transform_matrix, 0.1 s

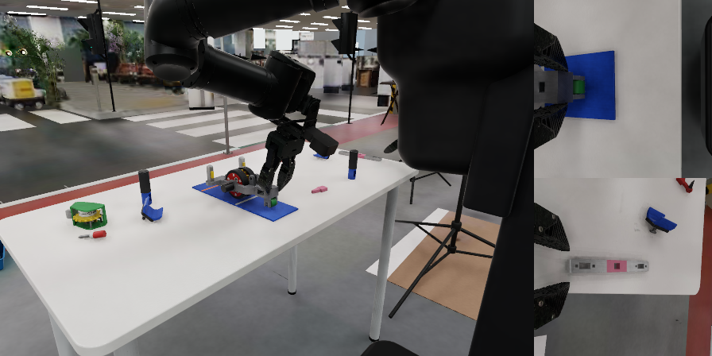R 349 -616 44, 70 9 -71, 13 -99 0, 40. L 360 12 59, 30 0 -96, 1 100 0, 40. Camera -232 644 403, 65 -68 -34, -72 -70 0
right matrix: 0.702 0.127 0.701 0.349 0.093 -0.992 0.087 -0.616 0.706 0.004 -0.708 0.044; gripper: 0.040
left matrix: -0.955 0.007 0.295 0.360 0.007 1.000 0.001 0.012 -0.295 0.003 -0.955 0.059; gripper: 0.040

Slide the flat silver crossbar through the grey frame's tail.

right matrix: 0.701 0.130 0.701 0.349 0.094 -0.992 0.089 -0.616 0.707 0.003 -0.708 0.044
left matrix: -0.959 0.007 0.283 0.347 0.009 1.000 0.004 0.012 -0.283 0.006 -0.959 0.054; gripper: 0.000
